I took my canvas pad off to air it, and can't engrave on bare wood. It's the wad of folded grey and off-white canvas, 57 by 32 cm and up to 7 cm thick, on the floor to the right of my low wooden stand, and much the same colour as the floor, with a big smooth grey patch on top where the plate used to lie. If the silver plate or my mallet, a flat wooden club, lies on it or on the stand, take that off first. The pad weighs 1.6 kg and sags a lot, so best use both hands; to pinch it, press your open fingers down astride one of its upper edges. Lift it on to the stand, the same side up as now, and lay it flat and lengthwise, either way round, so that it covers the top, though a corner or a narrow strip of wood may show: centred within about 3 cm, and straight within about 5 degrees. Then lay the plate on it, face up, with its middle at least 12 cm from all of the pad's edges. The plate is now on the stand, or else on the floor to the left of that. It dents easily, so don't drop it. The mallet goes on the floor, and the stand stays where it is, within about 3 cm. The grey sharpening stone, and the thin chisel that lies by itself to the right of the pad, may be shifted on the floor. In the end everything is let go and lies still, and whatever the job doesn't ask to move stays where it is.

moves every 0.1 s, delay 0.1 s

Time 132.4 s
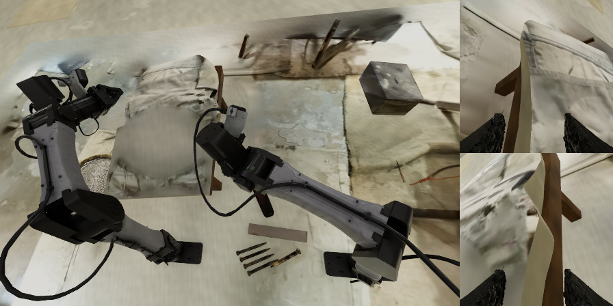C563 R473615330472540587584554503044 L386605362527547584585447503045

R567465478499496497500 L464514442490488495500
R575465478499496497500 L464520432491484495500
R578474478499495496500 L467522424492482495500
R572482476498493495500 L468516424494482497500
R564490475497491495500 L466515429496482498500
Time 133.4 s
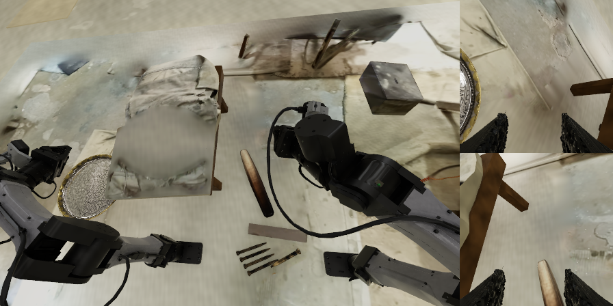C563 R519608316472553580591541504045 L344620315489556582563441550041

R513493488500494500500 L465532444497486500500
R508492490501495502500 L463538447496486499500
R504490492502496503500 L461543448496487499500
R504489493503497503500 L458548449496487498500
R504487494503497504500 L458551449496486497500
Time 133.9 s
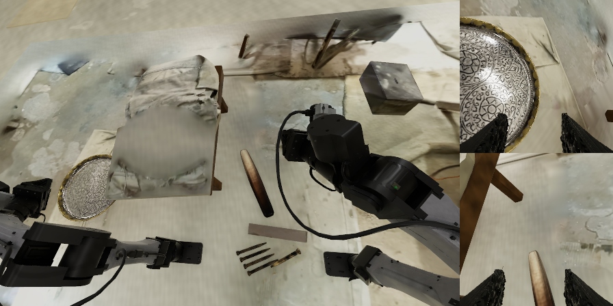C563 R522610314471557577592538506045 L324632291470558575549442565041

R504487494503498504500 L457550449495486497500
R503487495503498504500 L457549449495485497500
R501491497503499502500 L457549448494485497500
R499496500 L463550455494486498500
R498500502 L468549463494488499500
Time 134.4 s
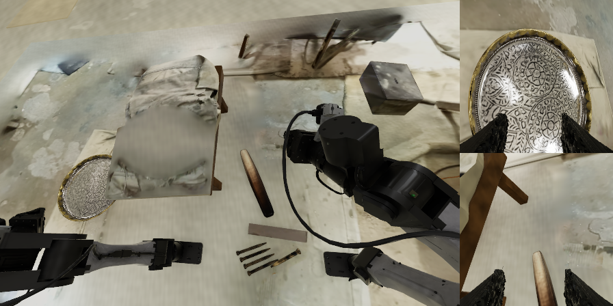C563 R524606312468554578591541509045 L306652271459561567532441574041

R498500503 L480544478495492500500
R498500503 L490544488496495499500
R498499502 L499541494496497498500
R498499503 L502538495496497497500
R498499502 L503527495496497497500
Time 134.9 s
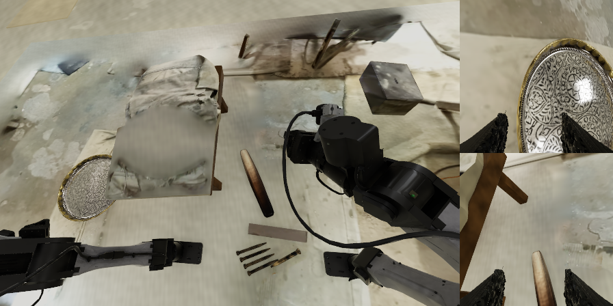C563 R524607312468554578591541509045 L298666265453561564529443577041

R498499502 L504519495496497497500
R499500502 L505514495497497496500
L506514496497497495500
L508515496497497494500
L508516496497497494500
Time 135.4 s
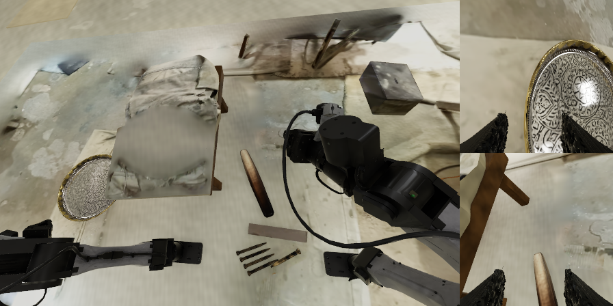C563 R523606312468553578591541509045 L297668265451560563530444577041

L508514496497498494500
L506509497498499496500
L505506499499500496500
L505505500500500496500
L504504500500500497500
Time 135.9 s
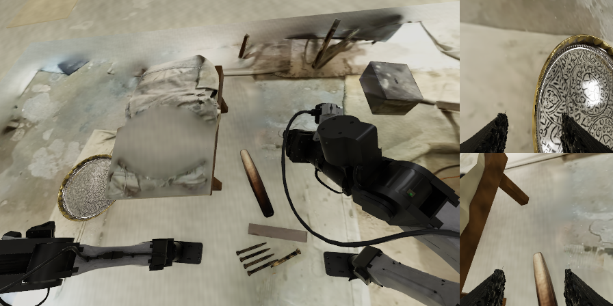C563 R523606312468554578591541509045 L298671264452563560527445579041

L503503501
L501501501
hold
hold
hold
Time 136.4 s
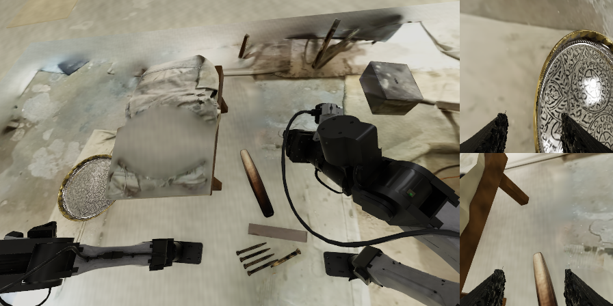C563 R523606312468554578591541509045 L299672264453565560525444579041

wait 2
L500503504
L500507507
L500518513
L498525520
L497527524500500503494
L496523525500500504494
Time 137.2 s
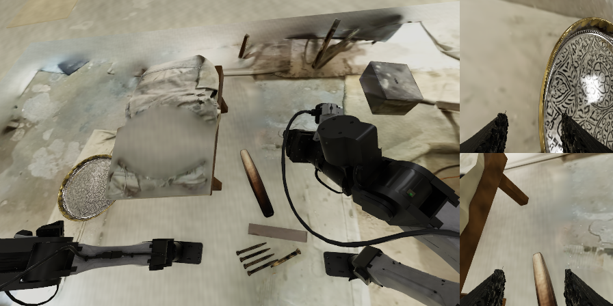C563 R523606312468554578591541509045 L302679266456567560523443579039

L493513518500500506490
L491506513500499507492
L490502509500499507489
L493503509500499506492
L494502508500500505500
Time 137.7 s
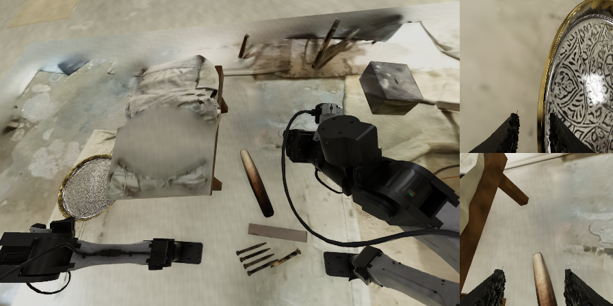C563 R523606312468554578591541509045 L302686272455566560523444579023

L496501507500500504500
L497501506
L498501506
L498502506
L498502506
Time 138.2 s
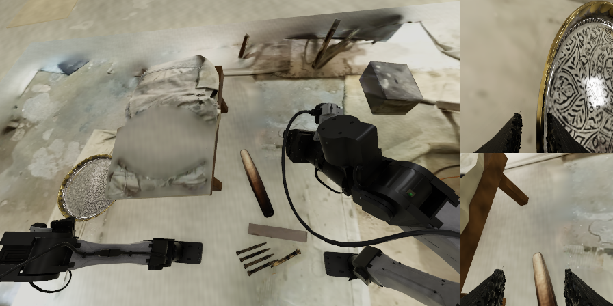C563 R523606312468554578591541509045 L301686272454565560524444579021

L499502505
L500502503
hold
hold
hold
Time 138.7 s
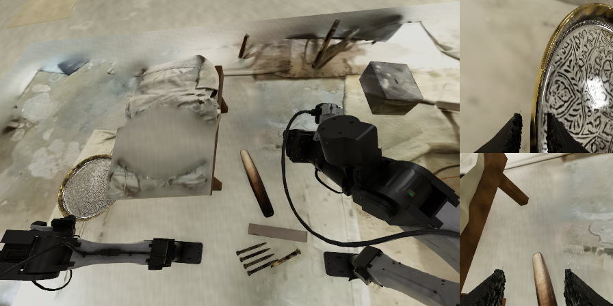C563 R523606312468554578591541509045 L301686274452564560526445579021

hold
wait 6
L501501500500500499480
L501501499500500499480
L500499499500500500494
L500500497
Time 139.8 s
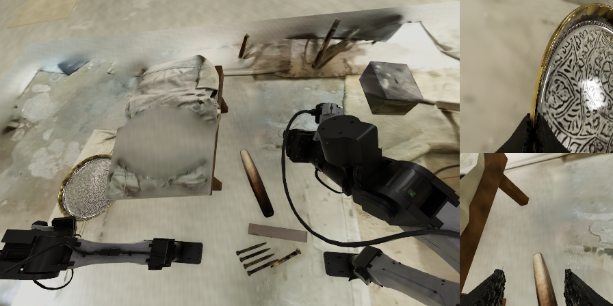C563 R523606313468554578591541509045 L301687274453564561524443578005

L500500497
L500500497
L500496497
L500493497
L500484497
L500474497
L499460498
L499446498
L498436498
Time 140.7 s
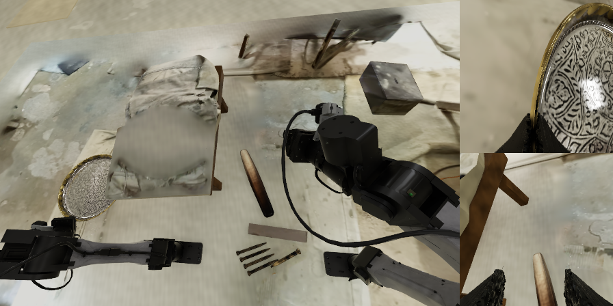C563 R523606313468554578591541509045 L302686274454565560523443579005

L496430499500501504496
L494431501502501505496
L492432503503501507496
L491438504504501508496
L490442506506501510497
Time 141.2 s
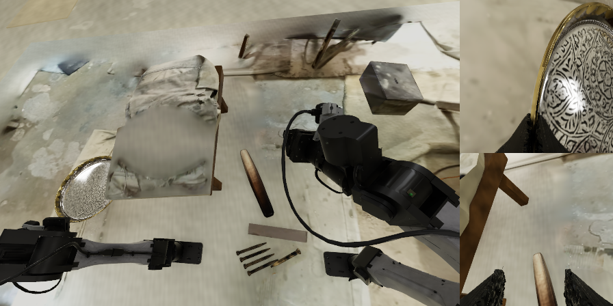C563 R523606313468554578591541509045 L304679272459572556519447583005

L488444507506502511497
L488444507507502511497
L488444507507502511497
L488445507507502511497
L488447508507501511497
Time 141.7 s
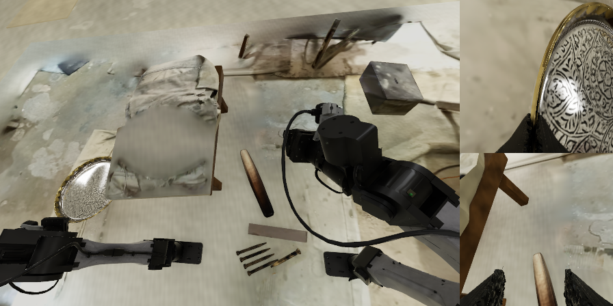C563 R523606313468554578591541509045 L304678271459573555519448584005

L488451509508501511497
L489457510509502510497
L492469510509502507497
L496483510509502503497
L499494510508502501497
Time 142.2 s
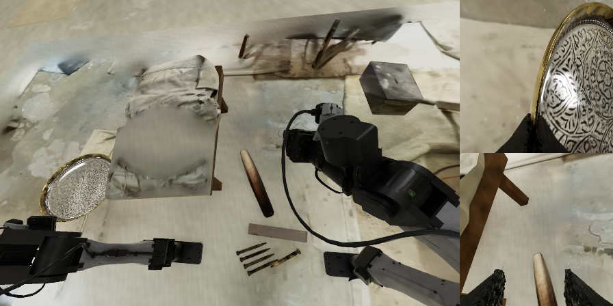C563 R523606313468554578591541509045 L301666272453569555523449583005

L499497508506502501497
L498499505504501501497
L499501502
L499503501
L500505500
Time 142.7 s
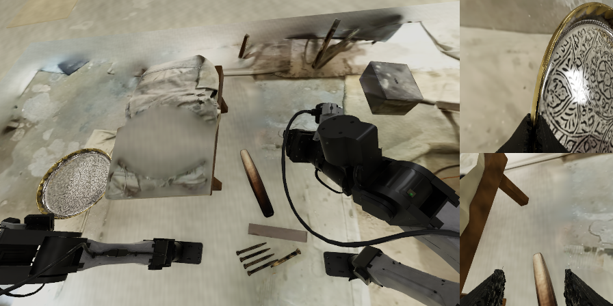C563 R523606313468554578591541509045 L301664274453565560525444579005

L501506499
L501506499
L502506499
L502506499
L502506499
L502506499
L503501500
L505497500
L509483501500498498497
L513470502500497498497
L519449503501495498497
L523430505501494499497
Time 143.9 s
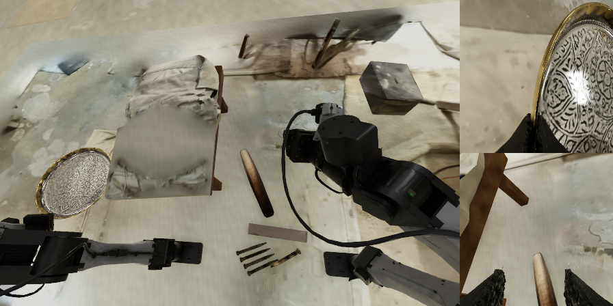C563 R523606313468554578591541509045 L302662274453565560524443579005

L525417507501493499497
L525413508501493499497
L525414507500492498497
L528420504500491496497
L530425503499490495497
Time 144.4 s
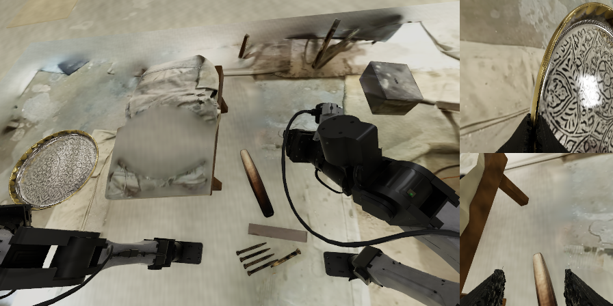C563 R523606313468554578591541509045 L309633278450561561521440577005

L532429502499490495497
L536435502499491496497
L539440501499493496497
L545450501499495497497
L549458502499498498497
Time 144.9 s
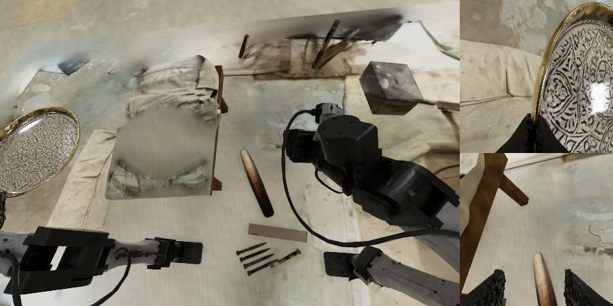C563 R523606313468554578591541509045 L319608281449561561514436576005

L555470504499501500497
L558477505499504501497
L561486508500507502497
L564497510500509501497
L565506513501512500497
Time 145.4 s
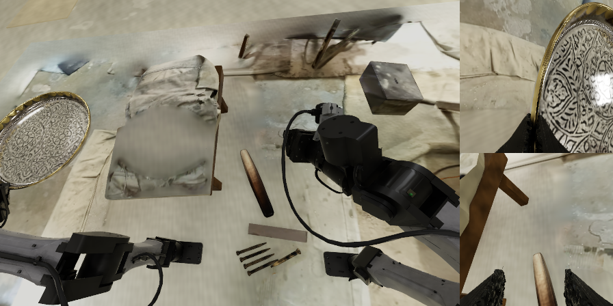C563 R523606313468554578591541509045 L339598283452560564517435574005

L564508515501513500497
L562506515502514502497
L562504516502515503497
L562504517502515503497
L562505517502515503497
